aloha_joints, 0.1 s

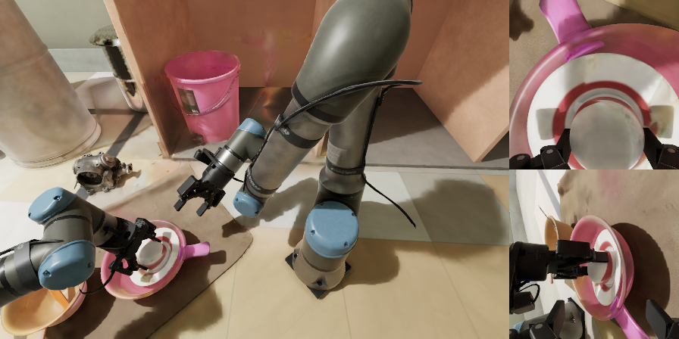R joints -61 -97 -150 11 139 42, 302 -65 129, -3 83 -56, 2 -56 -83, 87. L joints -94 -86 -141 -47 73 139, 303 76 35, -11 -28 -95, -61 78 -16, 76. Camera -128 -12 692, 57 -39 -72, -59 -81 -3
[-1.649, -1.504, -2.455, -0.819, 1.281, 2.425, 0.86, -1.064, -1.690, -2.626, 0.189, 2.435, 0.732, 0.99]

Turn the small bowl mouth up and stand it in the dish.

[-1.634, -1.497, -2.460, -0.827, 1.282, 2.440, 0.41, -1.064, -1.690, -2.626, 0.189, 2.435, 0.732, 1.00]
